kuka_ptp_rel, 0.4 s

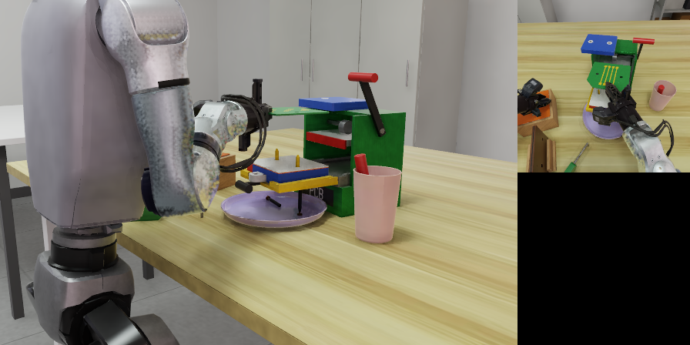R joints -10 -9 42 -23 -87 22 23, 314 21 193, 91 42 -1, -1 -1 -100, 3. L joints -26 73 -33 1 -56 30 -16, 339 238 93, 66 -28 -70, 49 86 12, 23. Camera -265 -676 291, 61 76 -22, 78 -62 0

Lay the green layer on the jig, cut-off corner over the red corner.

R: PTP_REL {A1 2.53, A2 -0.21, A3 0.34, A4 8.63, A5 2.61, A6 -1.18, A7 -11.48}
R: GRIP(0.0)
L: GRIP(23.8)
